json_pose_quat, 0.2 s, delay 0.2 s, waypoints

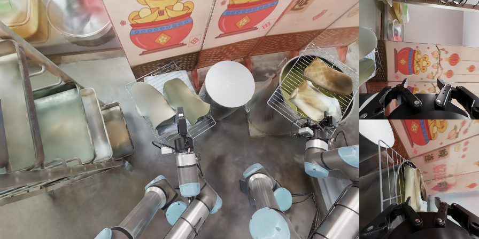R 406 -472 556, 79 -55 -28, 10 -33 94, 73. L 466 233 689, 100 2 6, -6 4 100, 88. Camera 293 288 1302, 21 -8 -97, -11 -99 6
{"right": {"position": [0.406, -0.472, 0.556], "rotation": [0.500, 0.744, 0.292, 0.333], "gripper": 0.073}, "left": {"position": [0.466, 0.233, 0.689], "rotation": [0.522, 0.468, 0.499, 0.509], "gripper": 0.088}}

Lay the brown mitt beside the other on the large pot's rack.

{"right": {"position": [0.398, -0.467, 0.580], "rotation": [0.501, 0.744, 0.290, 0.334], "gripper": 0.088}, "left": {"position": [0.466, 0.234, 0.689], "rotation": [0.522, 0.467, 0.501, 0.508]}}
